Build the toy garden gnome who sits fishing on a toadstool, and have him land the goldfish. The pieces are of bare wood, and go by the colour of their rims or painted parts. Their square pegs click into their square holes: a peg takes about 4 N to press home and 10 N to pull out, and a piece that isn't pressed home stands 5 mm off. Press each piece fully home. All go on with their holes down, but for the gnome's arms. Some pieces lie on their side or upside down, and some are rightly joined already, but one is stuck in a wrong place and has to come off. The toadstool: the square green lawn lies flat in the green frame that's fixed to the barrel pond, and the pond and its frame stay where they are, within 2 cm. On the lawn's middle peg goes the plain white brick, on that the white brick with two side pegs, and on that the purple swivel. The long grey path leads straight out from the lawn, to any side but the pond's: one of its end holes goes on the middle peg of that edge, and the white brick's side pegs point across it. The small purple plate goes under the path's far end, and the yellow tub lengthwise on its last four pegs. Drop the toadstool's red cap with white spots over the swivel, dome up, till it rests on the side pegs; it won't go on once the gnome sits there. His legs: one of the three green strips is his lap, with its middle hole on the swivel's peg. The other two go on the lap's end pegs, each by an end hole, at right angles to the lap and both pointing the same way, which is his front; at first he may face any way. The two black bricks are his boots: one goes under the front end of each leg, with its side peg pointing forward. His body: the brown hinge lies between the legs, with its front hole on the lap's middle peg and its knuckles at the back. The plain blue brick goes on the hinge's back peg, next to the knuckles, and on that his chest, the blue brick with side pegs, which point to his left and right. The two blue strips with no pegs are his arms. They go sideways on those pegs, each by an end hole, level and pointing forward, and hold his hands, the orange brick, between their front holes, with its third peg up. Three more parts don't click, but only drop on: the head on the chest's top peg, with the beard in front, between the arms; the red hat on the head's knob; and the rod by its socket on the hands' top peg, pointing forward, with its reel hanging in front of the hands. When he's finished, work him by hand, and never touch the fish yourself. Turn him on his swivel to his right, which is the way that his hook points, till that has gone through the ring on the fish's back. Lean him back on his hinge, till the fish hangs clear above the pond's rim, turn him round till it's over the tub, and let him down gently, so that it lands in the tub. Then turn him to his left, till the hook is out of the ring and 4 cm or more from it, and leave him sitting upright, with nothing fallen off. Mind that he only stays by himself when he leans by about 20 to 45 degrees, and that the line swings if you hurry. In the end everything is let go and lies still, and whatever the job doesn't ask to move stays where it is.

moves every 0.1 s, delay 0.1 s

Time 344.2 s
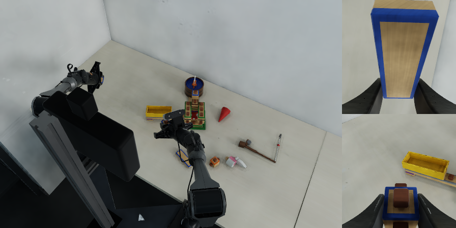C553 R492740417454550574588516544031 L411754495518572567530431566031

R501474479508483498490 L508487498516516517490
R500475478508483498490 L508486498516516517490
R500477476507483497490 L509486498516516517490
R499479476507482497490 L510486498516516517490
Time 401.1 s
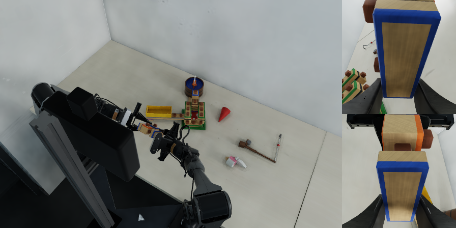C553 R486748410449543575541436565031 L476752421591532475460564435031

R497499500
hold
hold
hold
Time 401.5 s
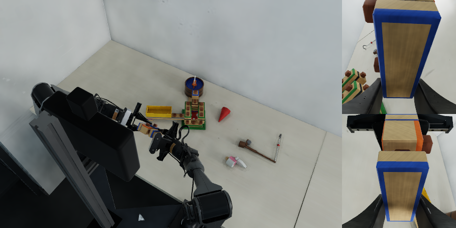C553 R485747410449542575541436564031 L476752421591532475460564435031

hold
R503500500
R504500500501500499490
R504500499
R503500499
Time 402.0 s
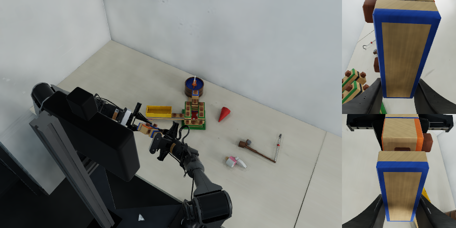C553 R485748410449542575541435564031 L476752421591532475460564435031

R499500499
R496500500
R496500500
R497500501
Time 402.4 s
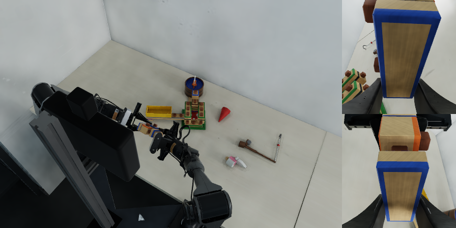C553 R486747410449542575541435564031 L476752421591532475460564435031

hold
hold
hold
hold
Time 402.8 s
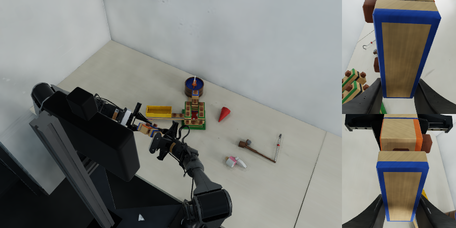C553 R485747410449542575541435564031 L476752421591532475460564435031

R499500500
R498500501
R498500501
R497500501
R496500501
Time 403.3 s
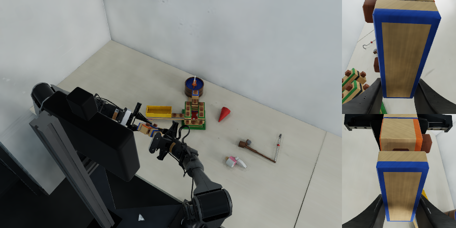C553 R485748411450542576541434564031 L476753421591532475460564435031

R495500502
R495500502
R494499502
R494497502
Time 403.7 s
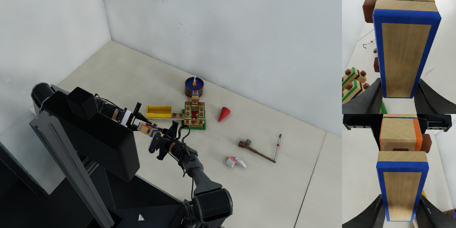C553 R485748411451542576541434563031 L476753421591533476460564435031

R494497501 L501499498
R494497501 L501499498
R494497501 L501499498
R494497500 L501499497
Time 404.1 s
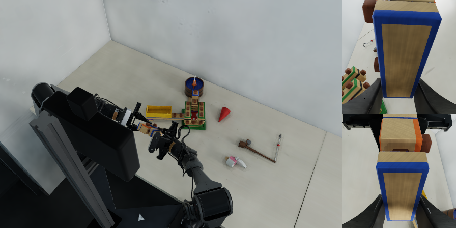C553 R485748411451542576541434563031 L476753421591533476460564435031

R494497500 L501499497
R494497500 L500499497
R495497500 L501498497
R495496500 L501498497
R495496500 L501498497
R495496500 L501498497
R495497500 L501498497
R495497500 L501498497
R498496498 L501498497
R500496496 L501498497
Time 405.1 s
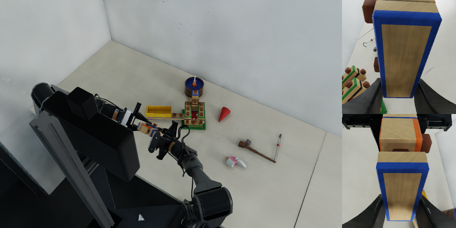C553 R485748411451543576541434563031 L475753421591533476460564434031

R500497496 L501498497
R502497494500499502490 L501498498
R503496493 L501498499
R503496492
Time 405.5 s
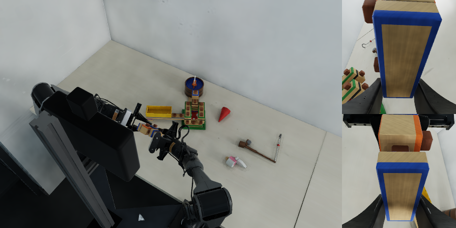C553 R485748411451543575540435564031 L476753420591533475459564435031

R503497494
R502498495 L500500503
R500499497 L500501503
R499499498 L500501504
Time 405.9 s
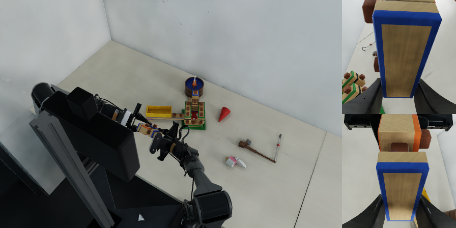C553 R485748410449543575541435564031 L476752420591532474459564435031

R499500499 L500502503
R498500499 L500502503
R498500499 L500502502
R498500499 L500501502
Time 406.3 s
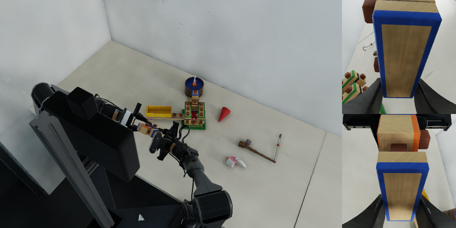C553 R485747410450542576541435564031 L476752420591531474460564435031

R499500498 L500502502
R498500498 L500501501
R499500498
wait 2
R499499498
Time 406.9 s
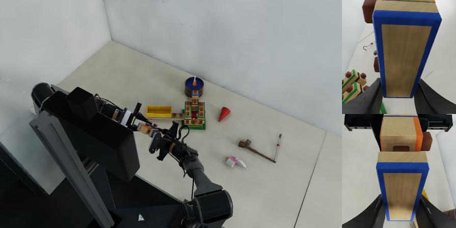C553 R485747410450542576541435564031 L476752420591532475460564435031

R499498497
R500498497
R500499498
R500499499
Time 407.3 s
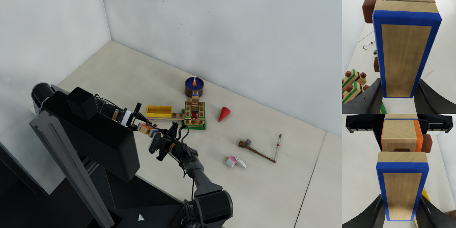C553 R485747410449542575542436564031 L476752420591532475460564435031

R500499499
hold
hold
hold
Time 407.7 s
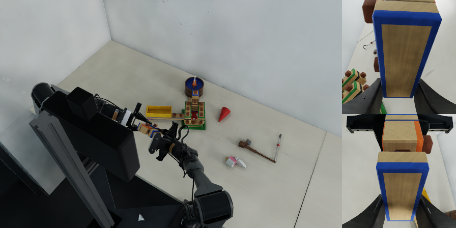C553 R485747409449542575541436564031 L476752421591532475460564435031

hold
hold
hold
R502501501
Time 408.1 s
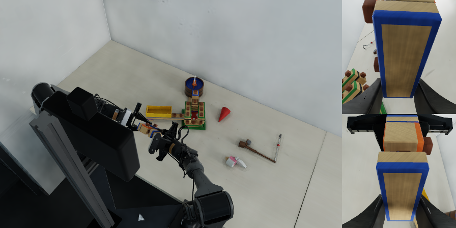C553 R485747409449542575541435564031 L476752421591532475460564435031

R503502502
R502502501
R502502501
R501502501
R501502501
R501502501
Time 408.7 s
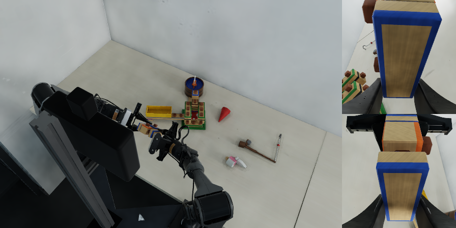C553 R485747409449542575541435564031 L476752420591532475460564435031

R501502501
R501502501
R501503500
R500503500
R500502500
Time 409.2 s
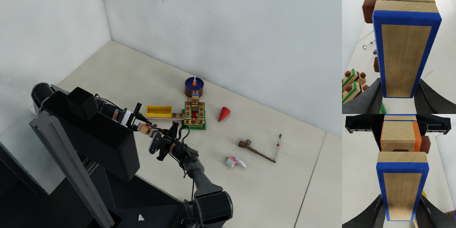C553 R485747409449542575541435564031 L476752420591532475460564435031

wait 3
R499500501
R497500502
R497499502
R497499502
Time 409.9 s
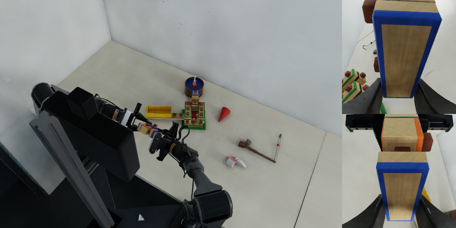C553 R485748410449542575542436564031 L476752420591532475460564435031

R496498502
R496498502
R495497503
R494497503
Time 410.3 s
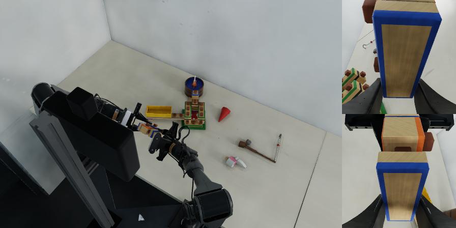C553 R485748410450543576542436564031 L476753421591533476460564435031

R494496502
R494496502
R494495501 L500499498
R494495501 L500499498
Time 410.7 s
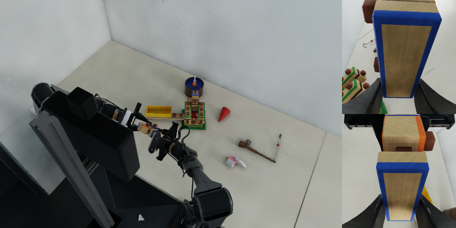C553 R485749411451543576542436564031 L476753421591533476460564435031

R494495501 L500499498
R494495501 L500499498
R495495501 L500499498
R495495500 L500499498
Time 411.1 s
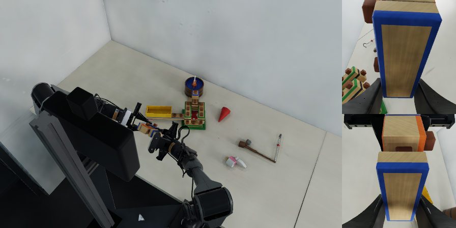C553 R485749411451543576542436564031 L476753421591533476460564435031

R495495500 L500499498
R495495500 L500499498
R495496500 L500499498
R495496500 L500499498
R495496500 L500499497
R495496500 L500499498
R495496500 L500499498
R495496500 L500499497
R496494499 L501499497
R497493499 L501499497
R496493499 L501499497
R496492499 L501499498
R496491499 L501498498
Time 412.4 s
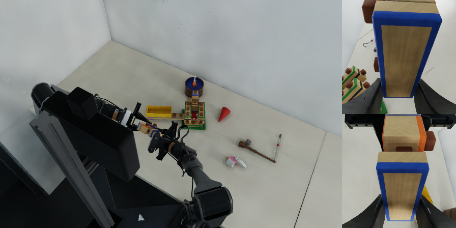C553 R485749411451544575541436564031 L476753421591533476460564435031

R496490498 L501498498
R496490498 L501498498
R496490498 L501499498
R496489498 L501499498
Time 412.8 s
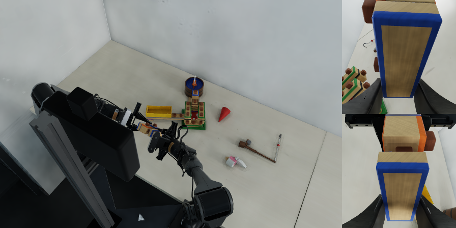C553 R485749411452545575541436565031 L476753421591533476460564435031

R496489498 L501499498
R496489499502498502490
R496489499502498502490
R495489499502498502490
